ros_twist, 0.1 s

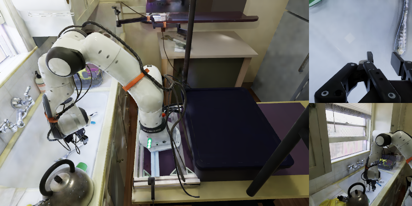R 430 -91 -100, 0 0 -100, 75 -66 0, 33. Camera -13 617 852, -1 -75 -67, -100 1 0

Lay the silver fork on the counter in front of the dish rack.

twist: {linear: {x: 0.120, y: 0.035, z: -0.024}, angular: {x: -0.02, y: -0.01, z: 0.06}}
gripper: {position: 0.032}
